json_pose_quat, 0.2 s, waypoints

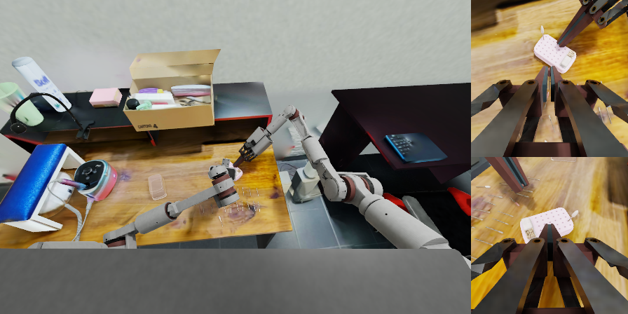R 584 -13 43, -31 63 -71, 90 44 1, 0. L 510 28 76, 48 -4 -88, -12 -99 -2, 4. Base. Head 0 55. Camera 114 -3 765, 58 -1 -82, 0 -100 1
{"right": {"position": [0.584, -0.013, 0.043], "rotation": [0.323, -0.487, -0.786, -0.204], "gripper": 0.000}, "left": {"position": [0.510, 0.028, 0.076], "rotation": [0.003, 0.967, -0.059, 0.248], "gripper": 0.004}, "base": [0.000, 0.000, 0.000], "head": [0.000, 0.958]}

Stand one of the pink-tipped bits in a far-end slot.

{"right": {"position": [0.582, -0.014, 0.040], "rotation": [0.321, -0.486, -0.788, -0.201]}, "left": {"position": [0.516, 0.032, 0.080], "rotation": [-0.002, 0.955, -0.062, 0.289], "gripper": 0.003}, "head": [0.000, 0.956]}
